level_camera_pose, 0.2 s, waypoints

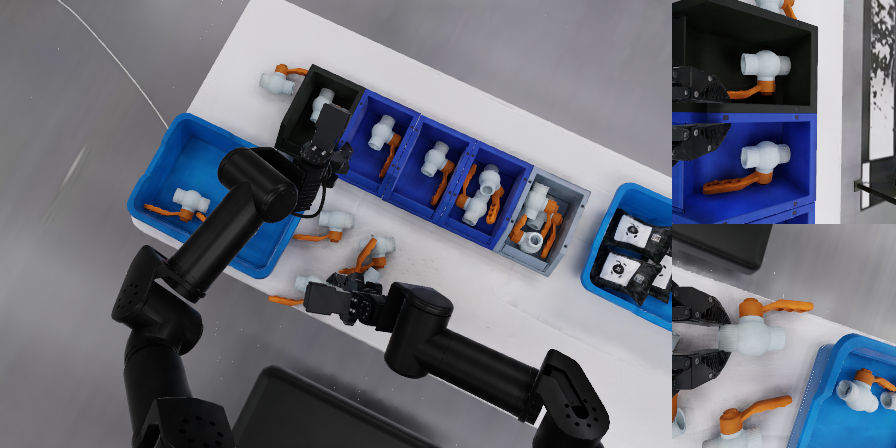R -5 1382 134, -39 89 24, 20 -18 96, 28. L 5 1343 419, 25 82 52, 90 0 -43, 23. Camera 1410, 0 98 19, 100 0 0
R499846284461589524520482596028 L501836355525582552590500457023

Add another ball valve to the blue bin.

R500837281461589525523483596000 L501836354525582551590500457000
